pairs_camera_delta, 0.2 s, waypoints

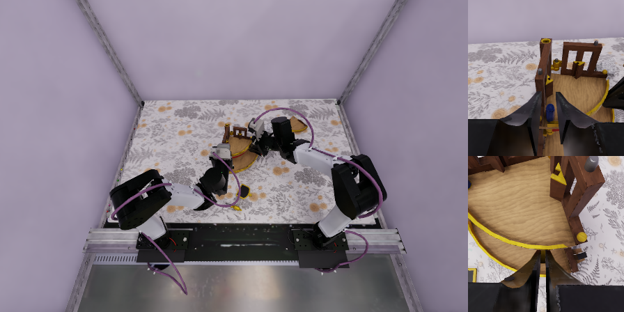R 76 -36 887, -74 -9 67, 49 -75 44, 6. L -36 -33 810, 8 -90 43, 100 6 -6, 17. Camera 858, -2 -51 -86

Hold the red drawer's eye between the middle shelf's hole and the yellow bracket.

R: grip=+19 | L: position x=+3 y=+0 z=-1 rotation rx=+0.1 ry=+0.3 rz=+0.5 grip=-1
